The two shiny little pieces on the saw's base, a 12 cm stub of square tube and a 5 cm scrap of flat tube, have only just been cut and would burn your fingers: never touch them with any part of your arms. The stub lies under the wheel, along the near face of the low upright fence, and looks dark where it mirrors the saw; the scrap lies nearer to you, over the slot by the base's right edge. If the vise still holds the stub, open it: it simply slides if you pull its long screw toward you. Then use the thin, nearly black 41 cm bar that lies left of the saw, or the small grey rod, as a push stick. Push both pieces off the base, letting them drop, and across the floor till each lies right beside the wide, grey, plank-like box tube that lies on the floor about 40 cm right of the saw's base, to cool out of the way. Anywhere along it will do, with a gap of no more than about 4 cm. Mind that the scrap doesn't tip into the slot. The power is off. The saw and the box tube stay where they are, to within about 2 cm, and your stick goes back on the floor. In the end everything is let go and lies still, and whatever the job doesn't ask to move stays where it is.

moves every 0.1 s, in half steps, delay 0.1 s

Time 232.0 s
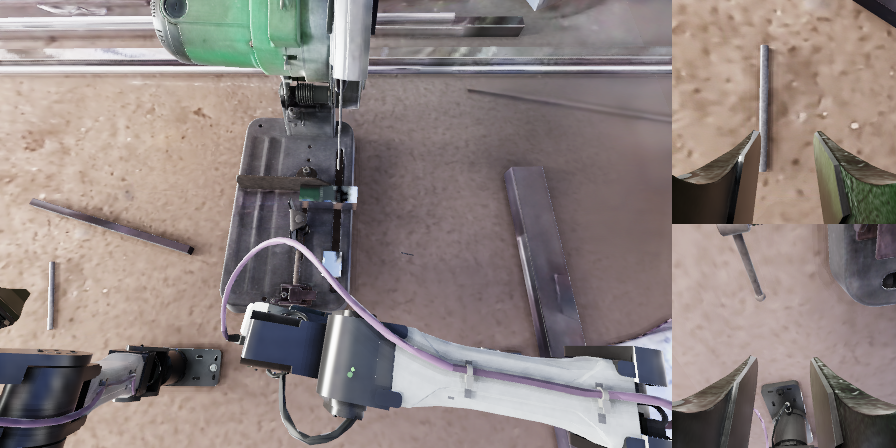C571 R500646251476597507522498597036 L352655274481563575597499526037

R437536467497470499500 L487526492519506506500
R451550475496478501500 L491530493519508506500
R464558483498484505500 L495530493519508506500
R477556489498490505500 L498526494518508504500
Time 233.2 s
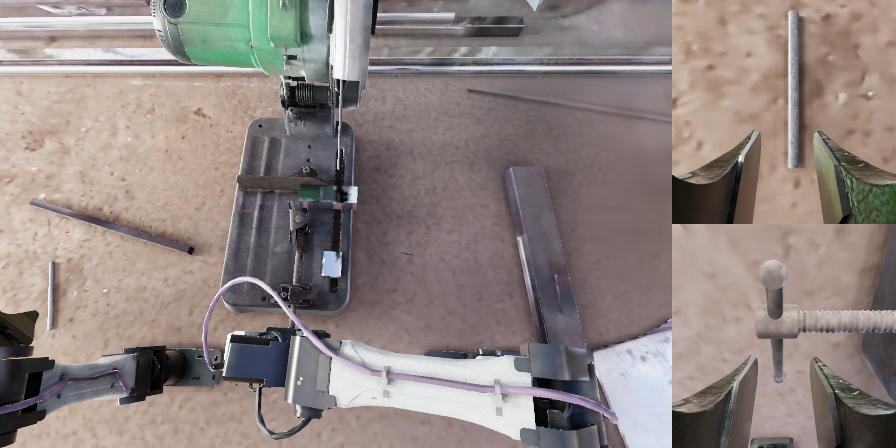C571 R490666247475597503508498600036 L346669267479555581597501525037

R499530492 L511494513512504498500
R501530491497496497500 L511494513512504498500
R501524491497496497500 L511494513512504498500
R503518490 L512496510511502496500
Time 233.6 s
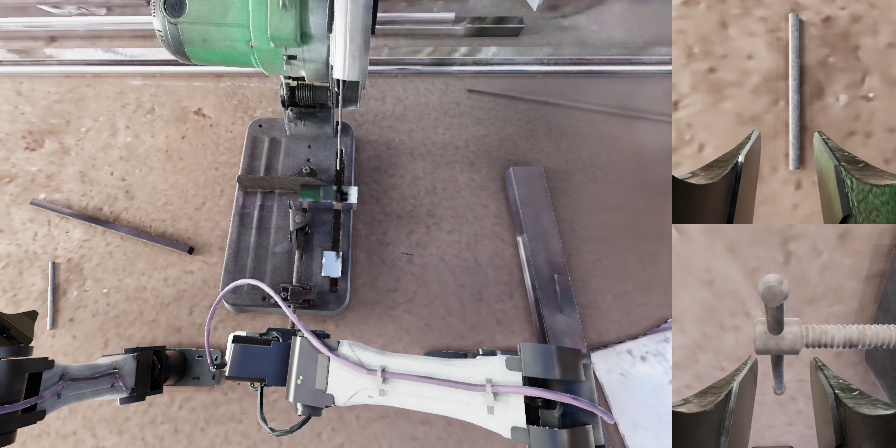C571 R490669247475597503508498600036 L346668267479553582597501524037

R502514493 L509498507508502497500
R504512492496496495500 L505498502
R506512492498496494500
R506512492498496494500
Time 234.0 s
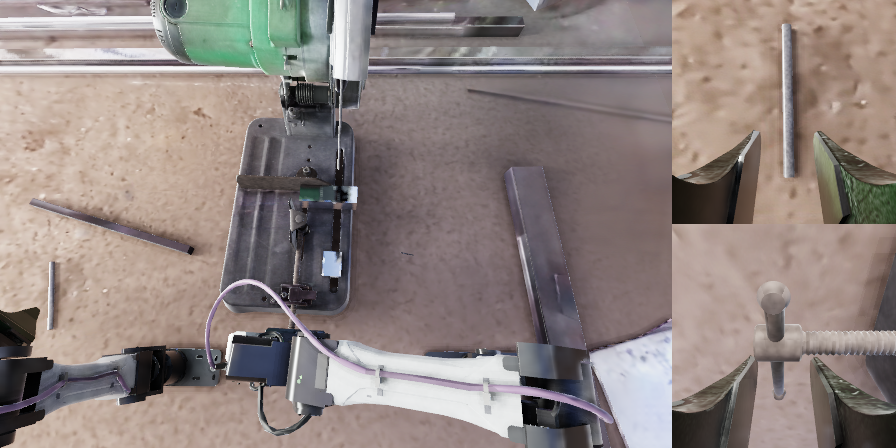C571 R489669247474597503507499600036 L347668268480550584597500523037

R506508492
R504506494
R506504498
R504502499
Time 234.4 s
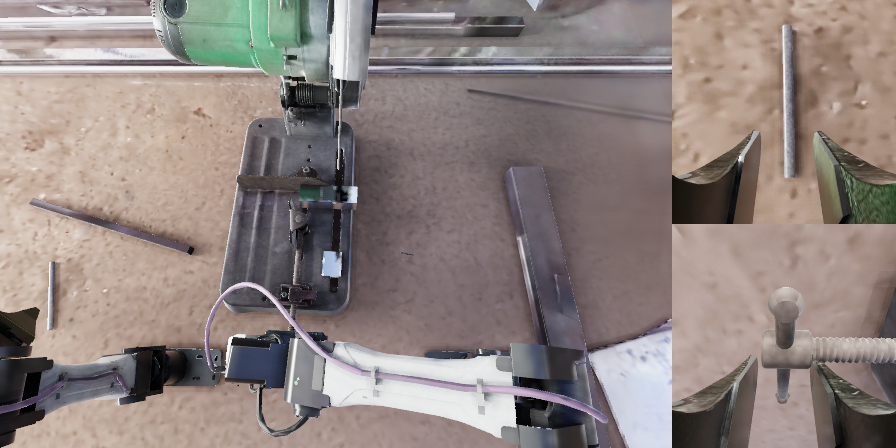C571 R489670246475597502506499600036 L347668268480550584597501523037

R504502501
R504502501
R504500501
R504500501
hold
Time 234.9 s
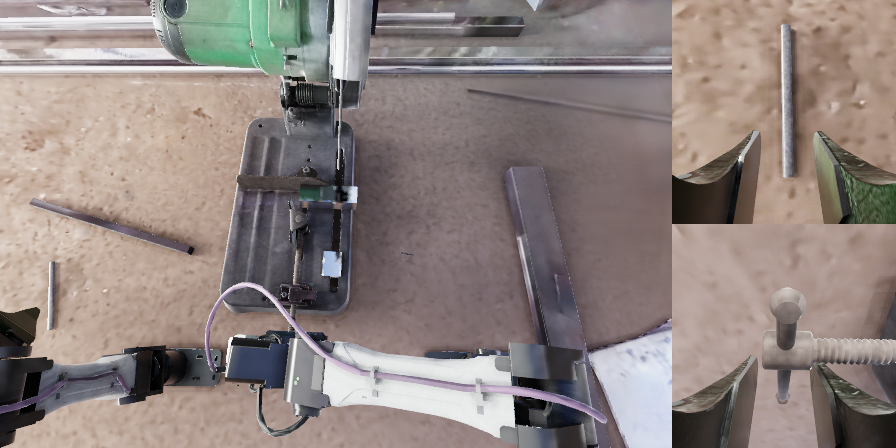C571 R490671246476597502506499600036 L347668268480550584597500523037

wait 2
L499506496
L500510494
L502516493
L504518492500498500500
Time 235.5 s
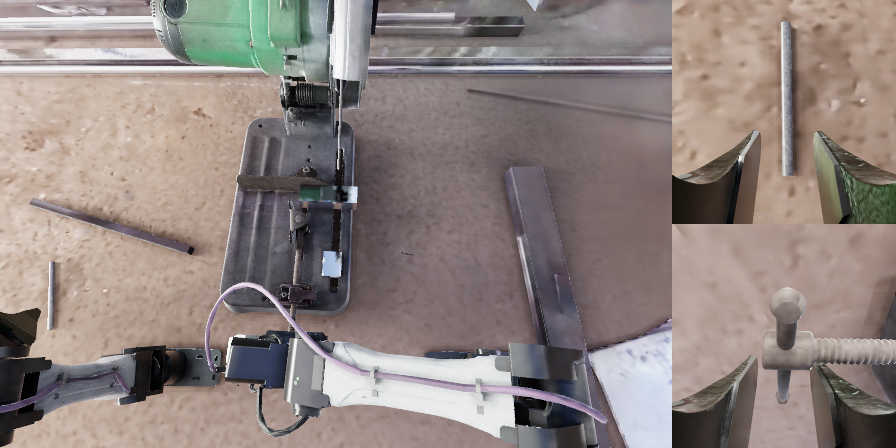C571 R490671246476597502506499600036 L347668268480550584597500523037

L504520492
L502518493
L497518492
L497516492
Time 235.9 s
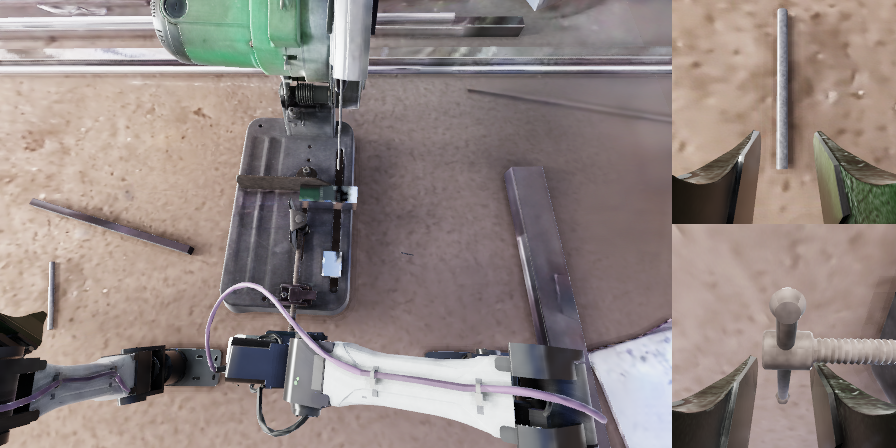C571 R490671246476597502506499600036 L349671266480551584597497525037

L495518491500500506500
L495516493500500506500
L495516493500500506500
L494516496500500506500
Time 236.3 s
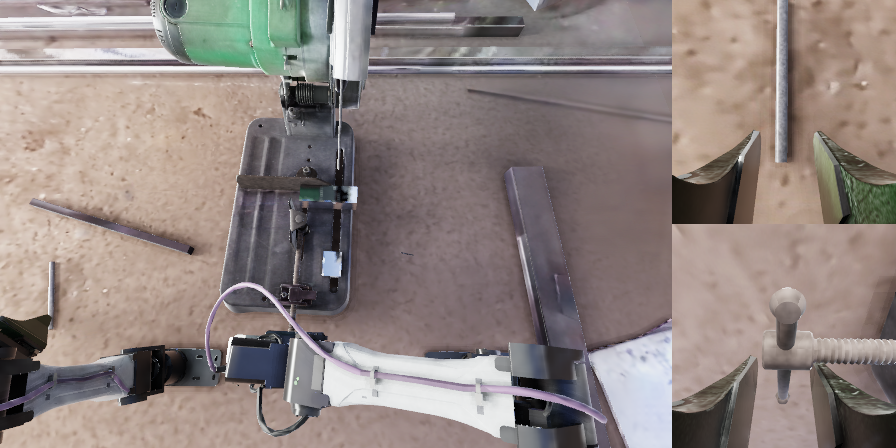C571 R490671246476597502506499600036 L349674265480551584597496525037

L494518496500500506500
L494518496500500506500
L495518498501500508500
L493518498501500508500
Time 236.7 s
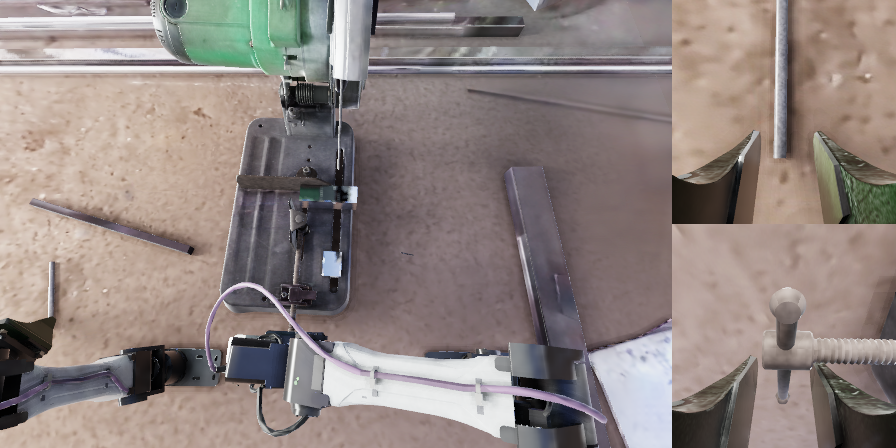C571 R490671246476597502506499600036 L350677264480551584597496526037

L492516501501500508500
L490514501501502508500
L490514501501502508500
L492512501500500506500
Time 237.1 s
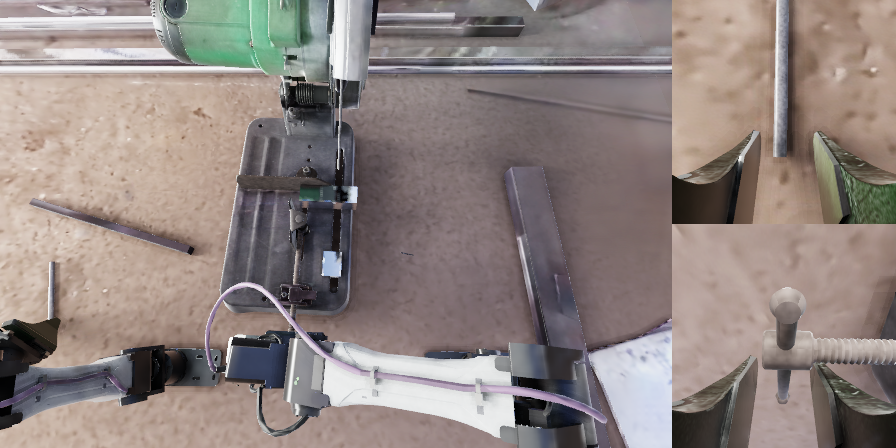C571 R490671246476597502506499600036 L350679264480551584597497526037

L492514501500500506500
L492516501500500506500
L492516501
L494516502
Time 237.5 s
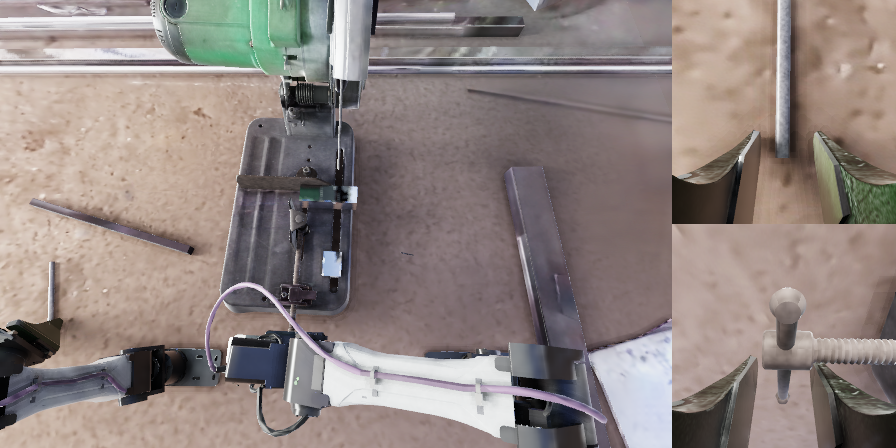C571 R490671246476597502506499600036 L349681264479551584597497525037

L498522501
L500500500500500500500
L500500500500500500500
hold
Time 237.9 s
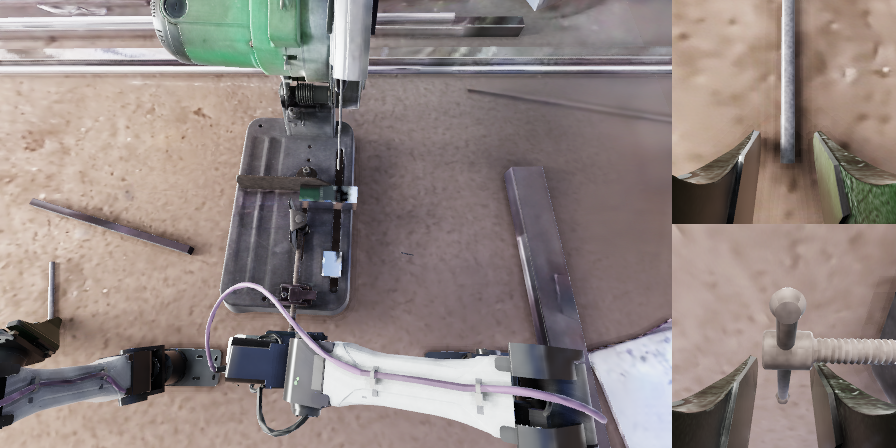C571 R490671246476597502506499600036 L349681264478549585597499525037

hold
R500500500500500500464 L502500499499500498464
R500500500500500500464 L502500499499500498464
R500500500500500500481 L499500498497500499481
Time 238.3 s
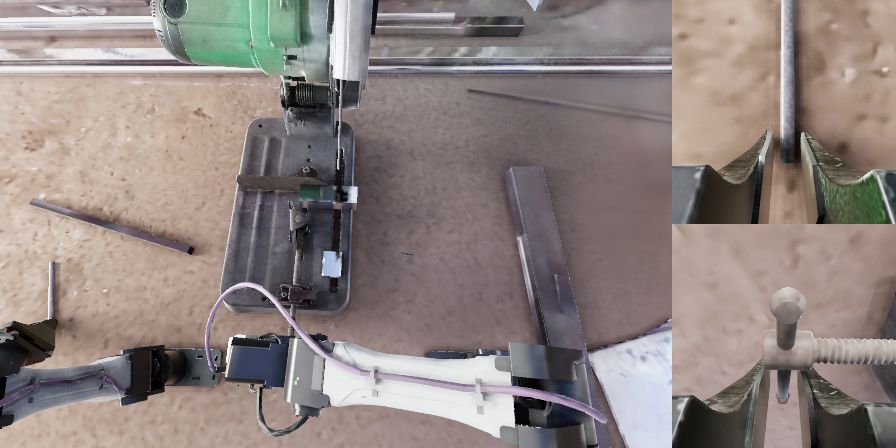C571 R490671246476597502506499600013 L349681264479549585597499525014

R499500498498500501493 L499500498498500501491
R499500498500500500493 L499500498498500501491
R499500498500500500493 L499500498498500501491
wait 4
R499500479 L500478500504500501491
R497500461 L498456501510500503491
R498500446 L501430510508504504491
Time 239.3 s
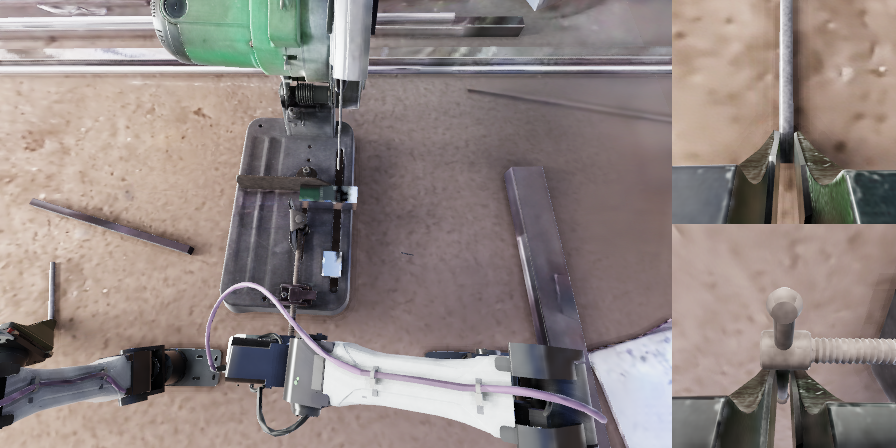C571 R490671246476597503506499600008 L350681264479549585597497525010

R497500431 L498404524507508508492
R496500440 L497406529506508511492
R497500444 L504408535506510506492
R498500448 L511418536506510500491
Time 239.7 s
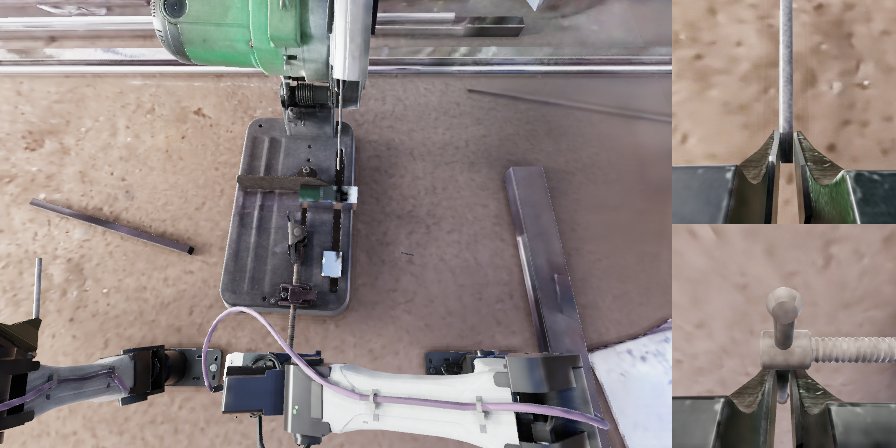C571 R489671239476597504507498600008 L349671265480549585597500523010

R498500446 L510418535506510500492
R497500456 L506434528504506501492
R499500460 L507442525504504501492
R497500463 L508448523504504501492
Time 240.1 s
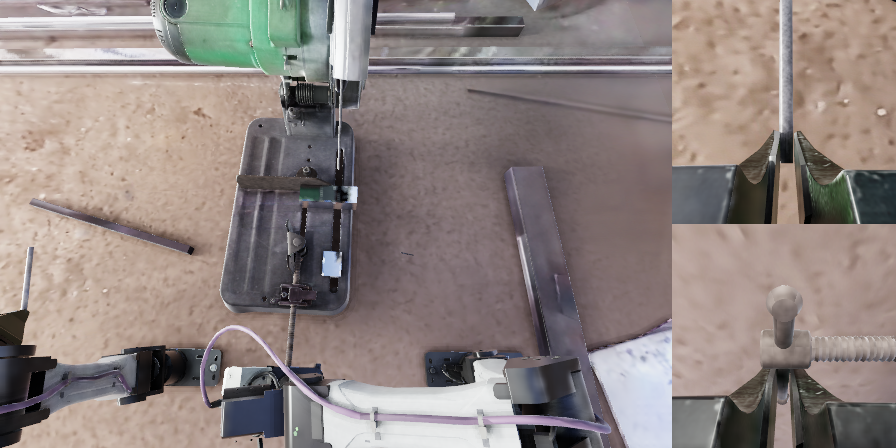C571 R489671234475597504507497600008 L350663268484549586598499519010

R499500460 L504446524505504502492
R499500460 L501446521506504504492
R498500465495498498493 L501450521506504504492
R498500465495496498493 L500454519506504504492
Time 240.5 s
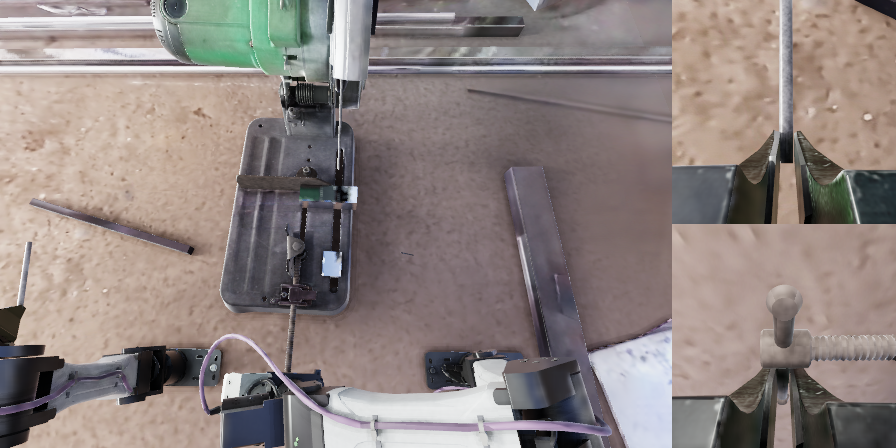C571 R489671232474597505508496600008 L351659269486550586598498518010

R499500462493496498493 L500456519506504504492
R498500458493496498493 L499454520506504504492
R497500456492496496493 L499456520506504506492
R497500456490496497493 L499460520506502506492
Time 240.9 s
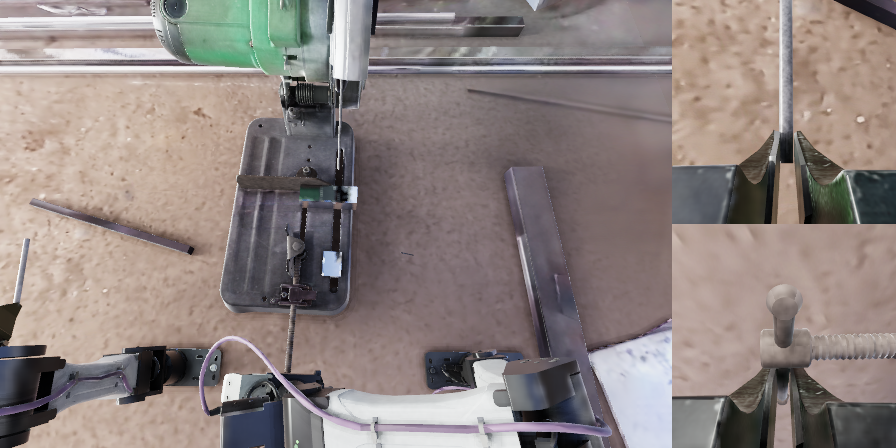C571 R489671233474596507508495600008 L351656270488550586599497516010

R497500456490494497493 L500466517506502506492
R497500456489494498493 L499470515506502506492
R497500456489494498493 L497470514505502507492
R497500456489494498493 L495470515505502507492
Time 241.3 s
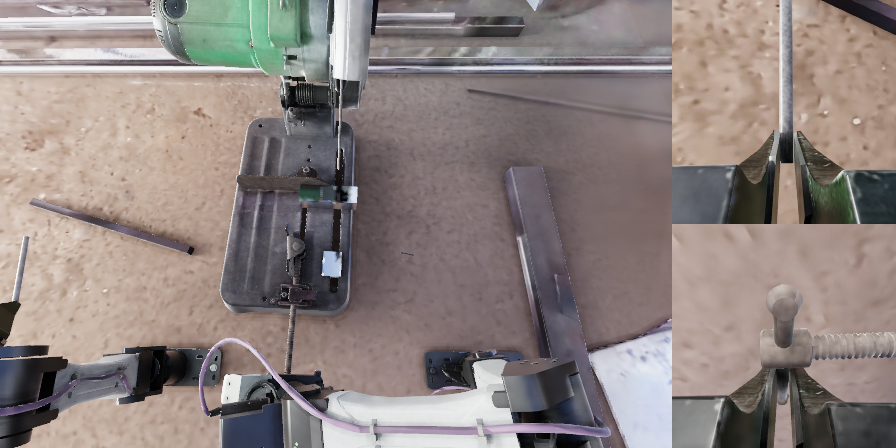C571 R489671233475596508509494599008 L352655271488550586599496516010

R497500456489494498493 L494470513505502509492
R497500456489494498493 L495474510506500506492
R497500456489494498493 L496482508506500504491
R497500456489494498493 L496490508505500502491
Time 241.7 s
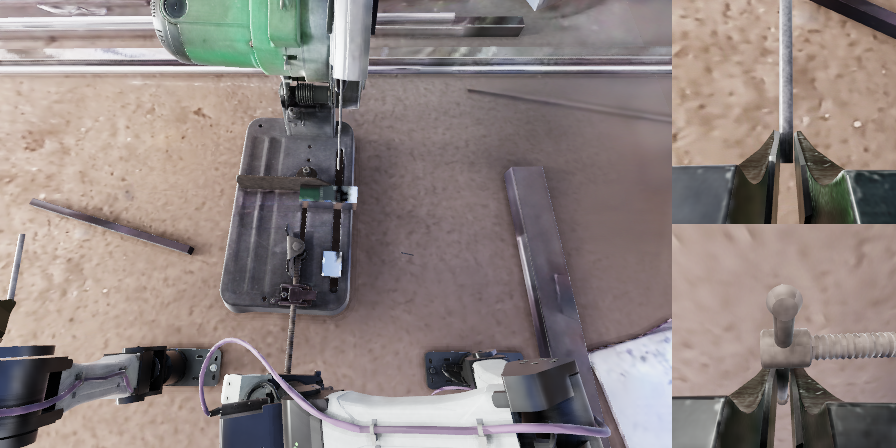C571 R489671233475596508509494599008 L352653272487550586599499516010

R497500456489494498493 L496492508
R497500456489494498493 L498494505
R497500456489494498493 L497496503
R497500456489494498493 L496498501
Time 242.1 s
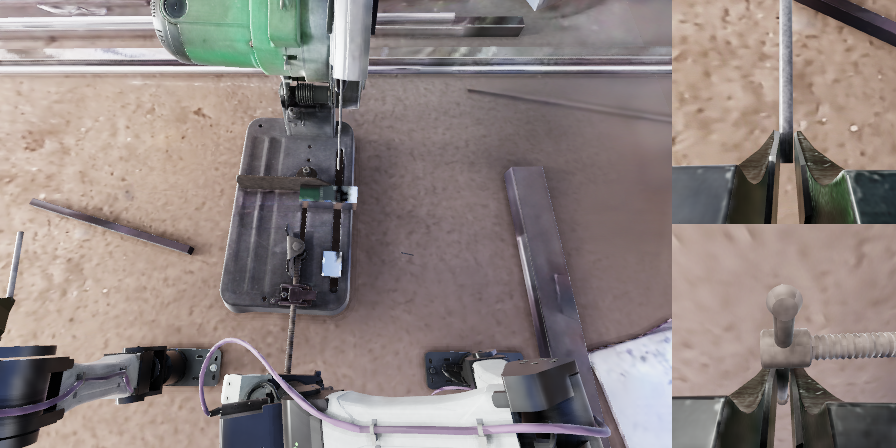C571 R489671233475596508509494599008 L352652272488549586599498516010

R497500456489494498493 L496498499
R497500456489494498493
R497500456489494498493
R497500456489494498493
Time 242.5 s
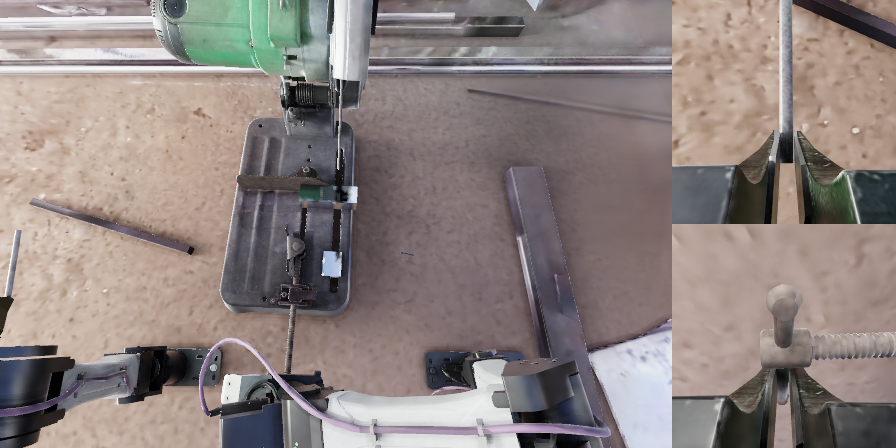C571 R489671233475596508509494599008 L351651273487548587599499515010

R499500467489494498540 L520498520500508500491
R498500477489494498540 L541492543500518500491
R500500494489496500540 L560490561500524500491
R497500510494500500514 L553496547501518496491
R498484513498500505509 L561502540499516492491
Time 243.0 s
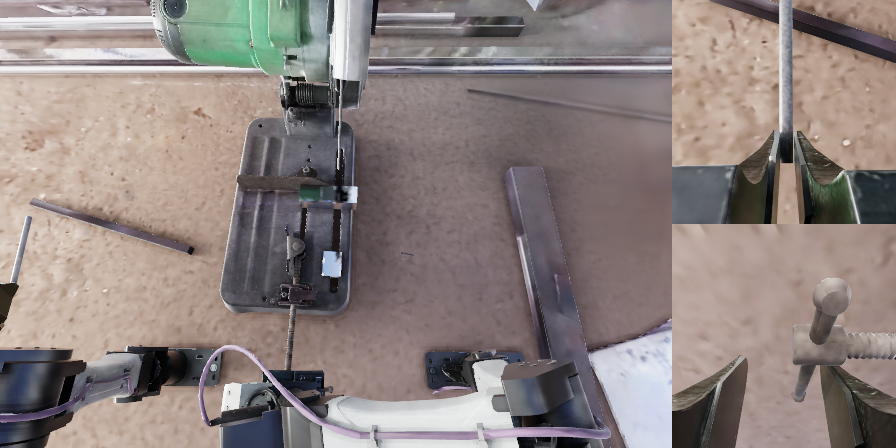C571 R489671229476597503505498600054 L356648280494547588600503505010

R503468509499500509500 L565506540499518490491
R506454506500502513500 L581504550496524489491
R504452505501502515500 L565506534496518489491
R504446505500502517500 L567506527496516489491
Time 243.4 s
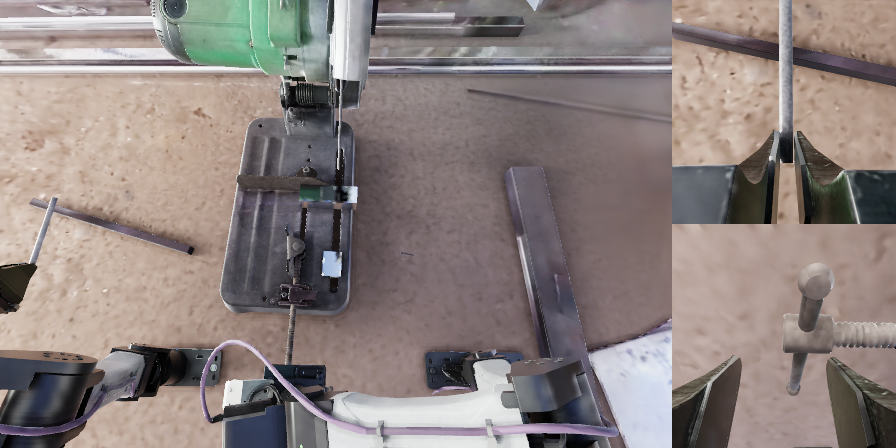C571 R490669230474596502505499600059 L365645288504546588600505493010

R506448506502502516500 L575508526493518487491
R511444507502502516500 L591506533493524486491
R508452506501502515500 L574508522493518486491
R510456511502504516500 L573510514491516486491
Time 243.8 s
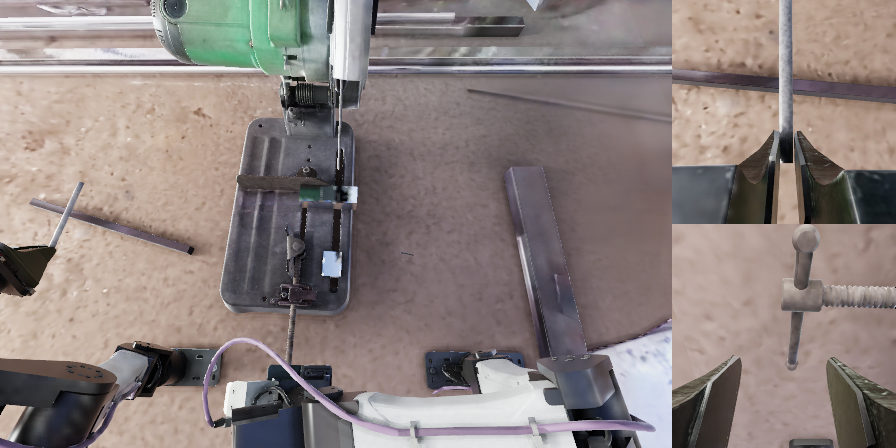C571 R492662230468595502505500600059 L375642295515546588598506480010

R516460515502504516500 L579510512489516487491
R519456519503504520500 L593506518489522487491
R510458516503504520500 L573510508490516489491
R509462520503504520500 L569514503487516488491
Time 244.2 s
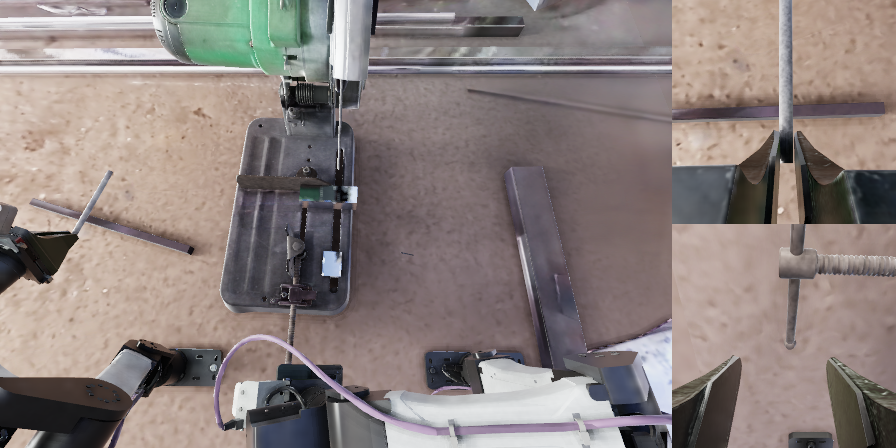C571 R495657230463593501505501600059 L387639300527545585594506467010

R511468526506504521500 L575514501485518488491
R516470533506504523500 L591510504486524490491
R504468530504504524500 L569510497487516492491
R496466531506504528500 L565512492485514495491
